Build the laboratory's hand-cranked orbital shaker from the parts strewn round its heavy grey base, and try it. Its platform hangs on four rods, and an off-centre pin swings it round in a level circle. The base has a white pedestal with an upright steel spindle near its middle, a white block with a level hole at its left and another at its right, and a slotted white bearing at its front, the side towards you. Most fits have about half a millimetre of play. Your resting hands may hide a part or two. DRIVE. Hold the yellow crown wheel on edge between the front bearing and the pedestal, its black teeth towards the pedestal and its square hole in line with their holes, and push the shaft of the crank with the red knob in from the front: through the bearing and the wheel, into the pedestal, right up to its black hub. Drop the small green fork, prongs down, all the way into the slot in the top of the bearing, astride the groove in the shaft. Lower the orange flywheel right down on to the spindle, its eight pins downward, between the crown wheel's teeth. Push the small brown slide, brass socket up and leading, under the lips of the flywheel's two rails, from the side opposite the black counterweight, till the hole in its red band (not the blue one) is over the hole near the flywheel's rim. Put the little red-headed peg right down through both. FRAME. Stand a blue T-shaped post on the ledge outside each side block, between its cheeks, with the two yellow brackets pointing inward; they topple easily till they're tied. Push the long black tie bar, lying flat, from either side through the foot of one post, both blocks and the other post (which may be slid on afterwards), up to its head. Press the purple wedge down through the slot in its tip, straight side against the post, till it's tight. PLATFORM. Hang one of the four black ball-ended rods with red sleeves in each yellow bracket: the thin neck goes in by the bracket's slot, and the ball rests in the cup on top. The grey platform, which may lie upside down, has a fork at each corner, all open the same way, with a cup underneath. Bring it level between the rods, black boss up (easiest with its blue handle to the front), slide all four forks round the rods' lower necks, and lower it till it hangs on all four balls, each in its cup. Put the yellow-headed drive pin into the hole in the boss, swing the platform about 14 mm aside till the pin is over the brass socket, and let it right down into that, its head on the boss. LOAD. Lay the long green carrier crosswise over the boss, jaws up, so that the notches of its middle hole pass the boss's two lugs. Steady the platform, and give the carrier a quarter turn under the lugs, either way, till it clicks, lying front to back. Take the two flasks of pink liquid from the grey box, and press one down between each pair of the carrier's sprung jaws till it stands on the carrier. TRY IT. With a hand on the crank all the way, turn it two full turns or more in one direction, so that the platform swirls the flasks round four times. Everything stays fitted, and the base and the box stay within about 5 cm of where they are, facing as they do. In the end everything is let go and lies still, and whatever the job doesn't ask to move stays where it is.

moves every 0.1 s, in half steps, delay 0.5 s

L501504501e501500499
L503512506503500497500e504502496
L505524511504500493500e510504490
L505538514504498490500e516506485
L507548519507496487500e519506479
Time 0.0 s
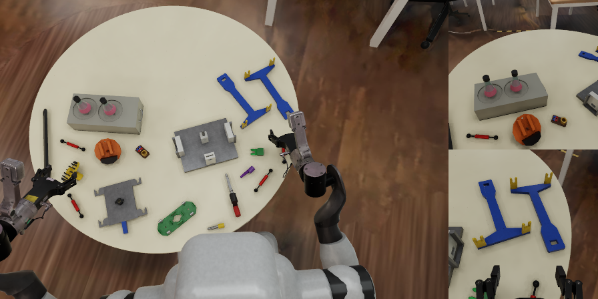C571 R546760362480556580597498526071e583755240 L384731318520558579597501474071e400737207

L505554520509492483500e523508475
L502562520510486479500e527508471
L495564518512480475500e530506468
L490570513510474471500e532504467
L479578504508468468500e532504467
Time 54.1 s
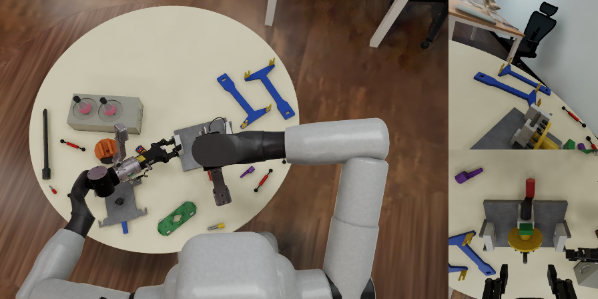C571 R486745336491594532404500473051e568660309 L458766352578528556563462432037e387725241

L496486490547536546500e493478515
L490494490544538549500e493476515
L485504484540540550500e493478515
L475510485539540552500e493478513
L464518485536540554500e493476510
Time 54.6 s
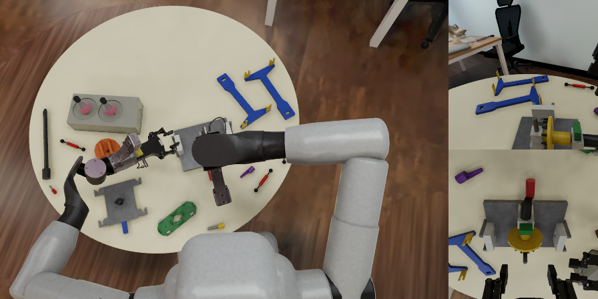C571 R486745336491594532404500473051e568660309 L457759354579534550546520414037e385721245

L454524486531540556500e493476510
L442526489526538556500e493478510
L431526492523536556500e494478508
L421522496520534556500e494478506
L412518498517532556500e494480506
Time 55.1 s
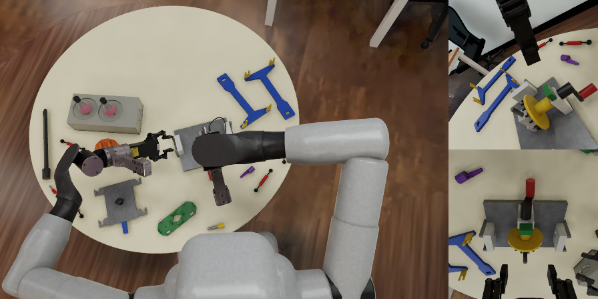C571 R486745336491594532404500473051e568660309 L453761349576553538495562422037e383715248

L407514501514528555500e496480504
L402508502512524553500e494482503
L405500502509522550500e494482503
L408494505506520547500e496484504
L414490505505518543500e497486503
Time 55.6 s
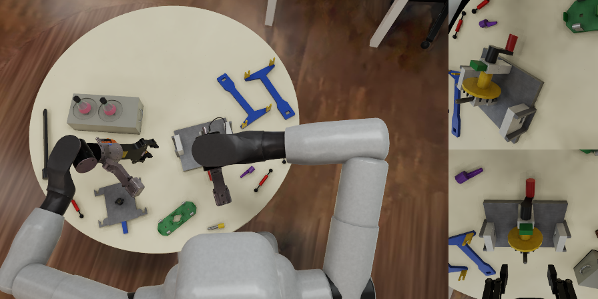C571 R486745336491594532404500473051e568660309 L436769346552580529439559447037e381710250

L419486508503514538500e497488503
L425484506502512534500e497488500
L438482504502510528500e497490500
L449484505502506523500e499492499
L465488504501504516500e499494499
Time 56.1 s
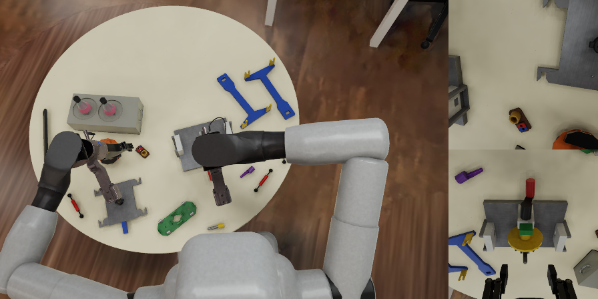C571 R486745336491594532404500473051e568660309 L412771346518594529409527468037e380706251

L480492502501502510500e500496500
L490496501e500498500
hold
hold
hold
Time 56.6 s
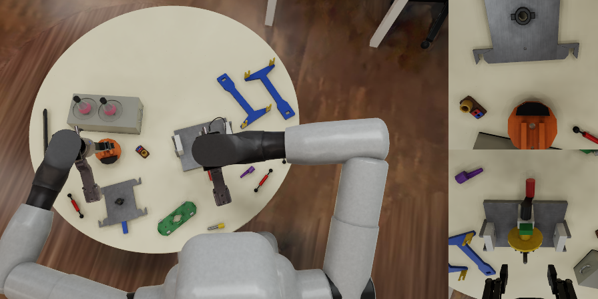C571 R486745336491594532404500473051e568660309 L395767347495595530403503477037e380704251

hold
L501500501500500500514
L501500501500500500514
L500500500500500500510
hold
hold
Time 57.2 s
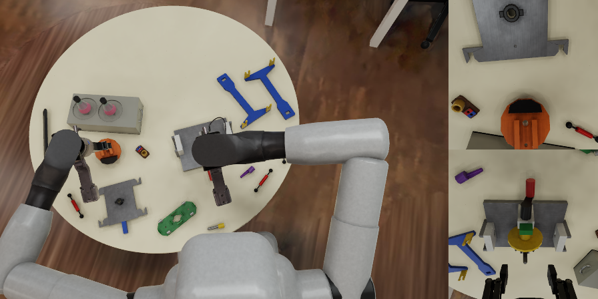C571 R486745336491594532404500473051e568660309 L393767347493595530403500477037e380703251

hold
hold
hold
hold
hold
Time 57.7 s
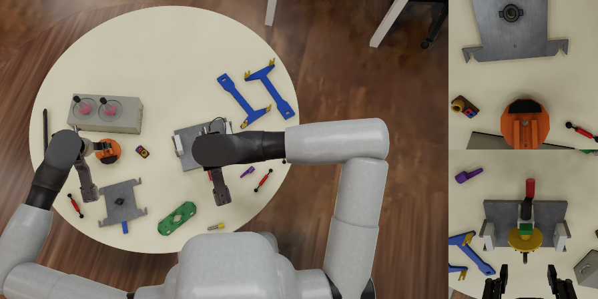C571 R486745336491594532404500473051e568660309 L393767347492595530403500477051e380704252

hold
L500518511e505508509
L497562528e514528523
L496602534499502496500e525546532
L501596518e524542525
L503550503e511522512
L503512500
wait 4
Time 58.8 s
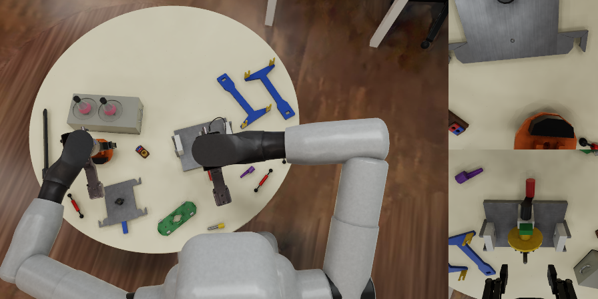C571 R486745336491594532404500473051e568660309 L393782353494595530402500478051e383710256

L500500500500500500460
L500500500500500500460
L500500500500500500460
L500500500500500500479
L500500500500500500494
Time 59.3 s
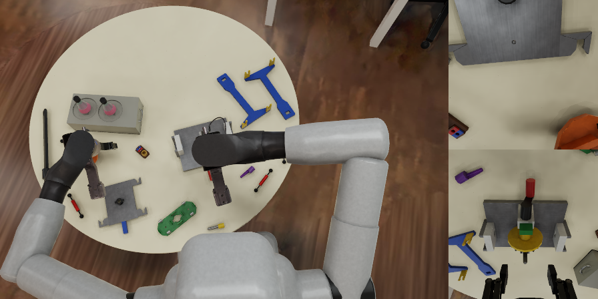C571 R486745336491594532404500473051e568660309 L393783353494595530402501478051e383710256

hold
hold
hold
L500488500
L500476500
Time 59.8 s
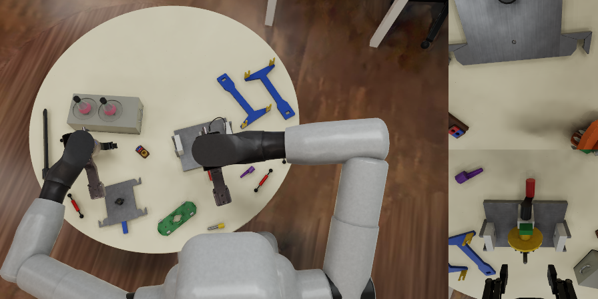C571 R486745336491594532404500473051e568660309 L393783353494595530402501478000e383710256

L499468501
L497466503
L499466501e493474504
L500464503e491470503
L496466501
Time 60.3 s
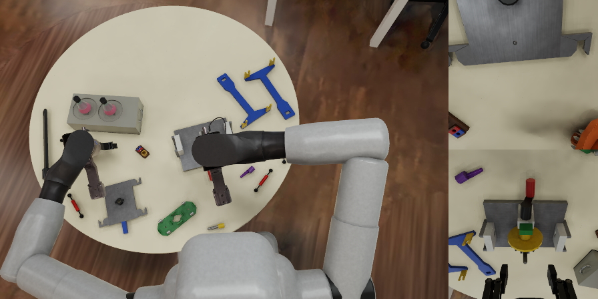C571 R486745336491594532404500473051e568660309 L393782352494595530402501478000e383710256

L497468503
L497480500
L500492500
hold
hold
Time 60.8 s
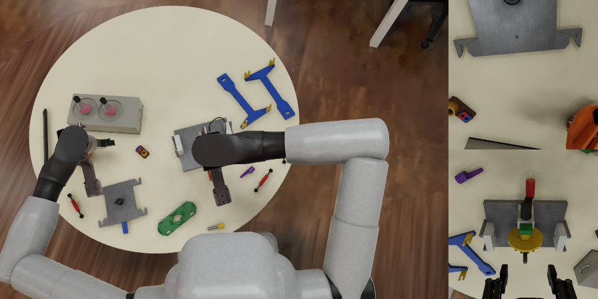C571 R486745336491594532404500473051e568660309 L393774353495595530402501478000e382706256

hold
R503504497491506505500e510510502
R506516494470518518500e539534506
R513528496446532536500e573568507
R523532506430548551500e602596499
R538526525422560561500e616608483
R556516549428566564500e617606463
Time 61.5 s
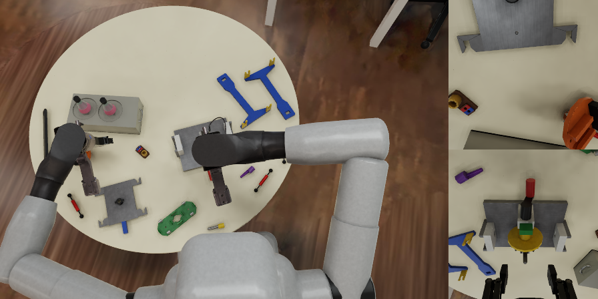C571 R486745336491595531404500474051e570661309 L393771353494595530402501478000e382704256

R574510568439566561500e606592448
R578510567455556549500e582568449
R560510548474536528500e549542464
R528506520490516510500e519518485
R506502503
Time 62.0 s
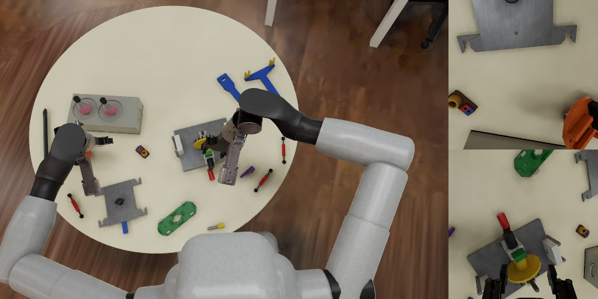C571 R490748337456589490411458519051e589677308 L393771353494595530402501478000e382704256

hold
hold
hold
hold
L500500500499498499500e500498503
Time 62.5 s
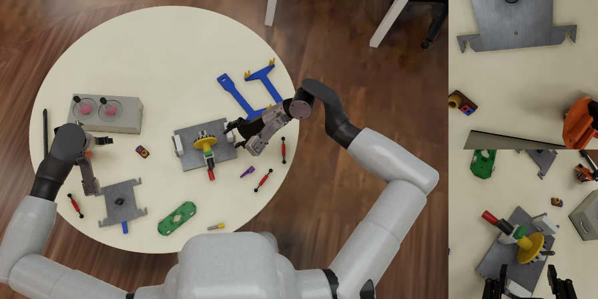C571 R503749348429569488438447558051e604690299 L393771353494595530402501478000e382704256

L504504501499492496500e500492506
L508506503499484490500e500484508
L508508503496478484500e498478510
L500506503496468482500e497470511
L491504503496460482500e497464511
L477502500493454481500e498460510
L463500496492446483500e497458508
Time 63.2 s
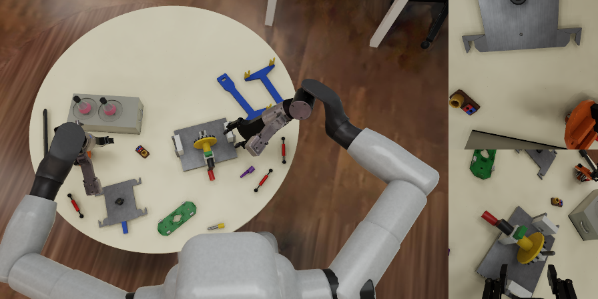C571 R503749348429569488439447558051e604690299 L395772353497596529404505473000e381702257

L449496493492442486500e497456506
L441492490492440486500e499456501
L432488487493438487500e499456499
L428484486493440490500e499460496
L431484483493446493500e497466494
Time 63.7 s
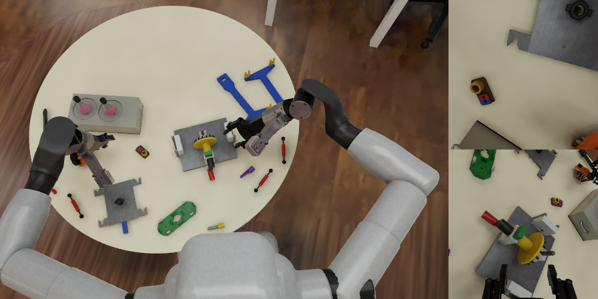C571 R503749348429569488439447558051e604690299 L394773352506597524423520439000e381694259

L440484483496454496500e499472493
L452486485497466497500e499478493
L469490491499480499500e500486497
L484496498500492500500e500494500
L493498501
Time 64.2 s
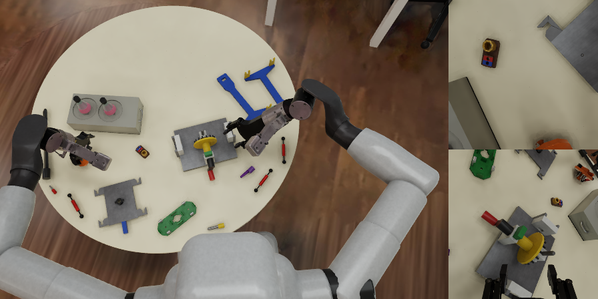C571 R503749348429569488439447558051e604690299 L380771348507598520467521408000e381685259

hold
hold
hold
hold
L496502501499494499500e503500506
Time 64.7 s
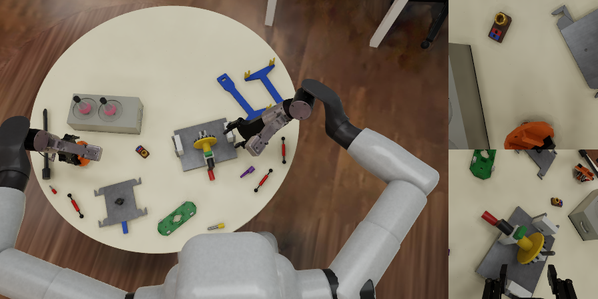C571 R503749348429569488439447558051e604690299 L374769346505598520482520404000e380681258

L487506501493478496500e508498517
L475508497486458494500e515496530
L468508495483444491500e519494540
L466504496483438491500e523494544
L470494501483438491500e526494544
L481484507485444490500e527494543
L490484510489454491500e523496536
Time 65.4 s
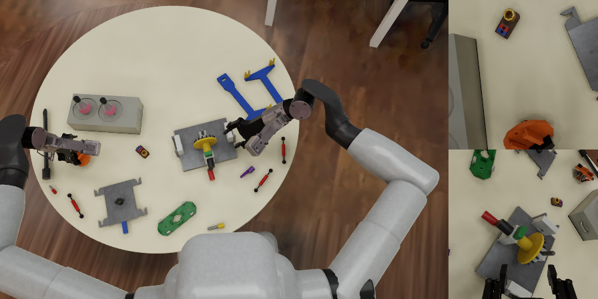C571 R503749348429569488439447558051e604690299 L372770346506598517494518402000e382681260

L493490507493472496500e514498520
L496498501497488500500e504500507
hold
hold
hold
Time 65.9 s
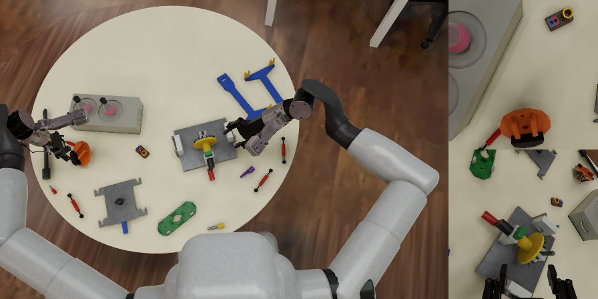C571 R503749348429569488439447558051e604690299 L367768347511599508545502411000e387679270

hold
L499500499500500500540
L499500499500500500540
L500500500500500500540
L500500500500502500523
